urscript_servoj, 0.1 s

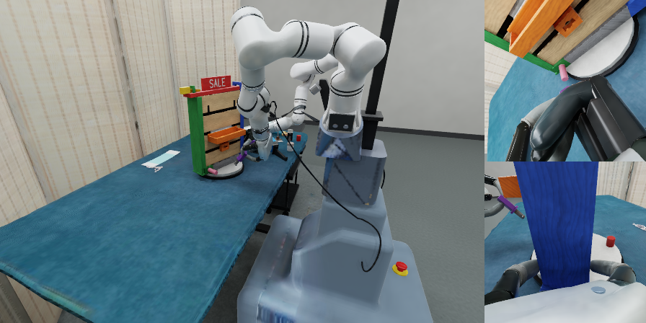R joints 49 -95 -7 -77 -51 65 40, 437 -127 87, 15 96 -25, 98 -17 -5, 60, tips -4 84 135, -14 134 153, -15 87 76, -34 79 72, -51 80 66. L joints -54 -66 -18 -113 54 -6 161, 326 86 128, 84 -2 -54, -44 -60 -66, 12, tips 0 95 116, 21 112 147, 21 87 84, 37 78 73, 54 80 67. Camera 1 906 486, 34 -85 -40, -93 -37 -1
servoj([0.8606, -1.6594, -0.1213, -1.3386, -0.8858, 1.1306, 0.6980]) # right
rq_move(107) # right
set_thumb([-0.004, 0.084, 0.135]) # right
set_index([-0.014, 0.134, 0.153]) # right
set_middle([-0.015, 0.087, 0.076]) # right
set_ring([-0.034, 0.079, 0.072]) # right
set_little([-0.051, 0.080, 0.066]) # right
servoj([-0.9357, -1.1452, -0.3205, -1.9701, 0.9371, -0.1047, 2.8018]) # left
rq_move(226) # left
set_thumb([0.000, 0.095, 0.116]) # left
set_index([0.021, 0.112, 0.147]) # left
set_middle([0.021, 0.087, 0.084]) # left
set_ring([0.037, 0.078, 0.073]) # left
set_little([0.054, 0.080, 0.067]) # left

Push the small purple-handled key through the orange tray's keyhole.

rq_move(119) # right
servoj([-1.0485, -1.1544, -0.1748, -1.9902, 1.0119, 0.0341, 2.8457]) # left
rq_move(255) # left
set_thumb([0.000, 0.095, 0.117]) # left
set_ring([0.037, 0.078, 0.072]) # left
